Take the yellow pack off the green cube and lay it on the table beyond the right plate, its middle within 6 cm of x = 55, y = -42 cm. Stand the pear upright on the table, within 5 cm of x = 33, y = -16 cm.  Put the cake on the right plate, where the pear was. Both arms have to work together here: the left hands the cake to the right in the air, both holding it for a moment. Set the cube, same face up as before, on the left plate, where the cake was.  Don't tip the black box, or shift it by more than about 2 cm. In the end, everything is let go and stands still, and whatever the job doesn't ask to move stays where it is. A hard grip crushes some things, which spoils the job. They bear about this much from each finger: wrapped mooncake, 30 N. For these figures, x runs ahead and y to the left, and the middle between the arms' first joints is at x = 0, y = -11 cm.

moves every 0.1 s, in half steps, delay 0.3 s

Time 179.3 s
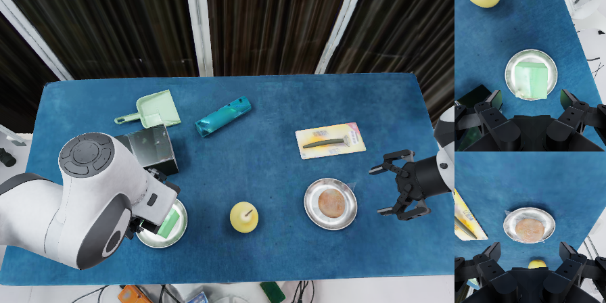C567 R579683300446584498503500400085e567549226 L451678289500600500457500410085e422547198

hold
hold
hold
hold
hold
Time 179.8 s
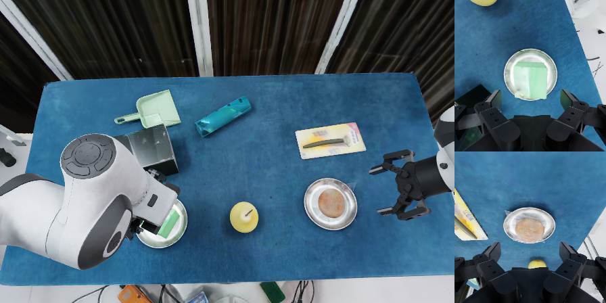C567 R579683300446584498503500400085e567549226 L451679289500600500457500410085e422547199

hold
hold
hold
hold
hold
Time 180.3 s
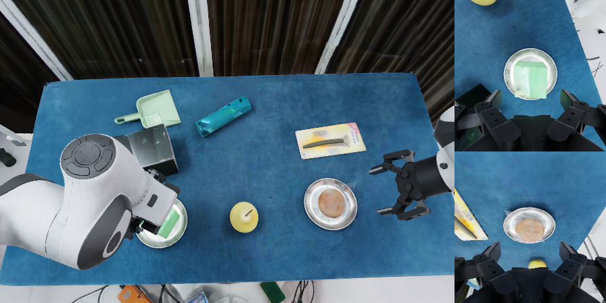C567 R579683300446584498503500400085e567549226 L451679289500600500457500410085e422547198

hold
hold
hold
hold
hold
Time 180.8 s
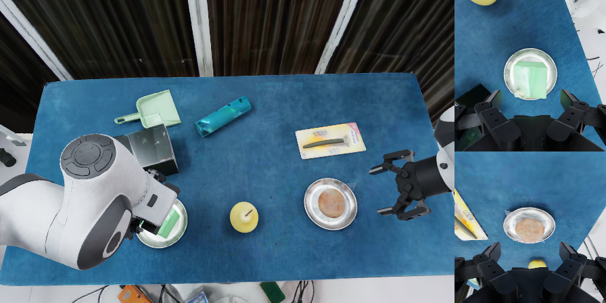C567 R579683300446584498503500400085e567549226 L450679289500600500457500410085e422547198

done
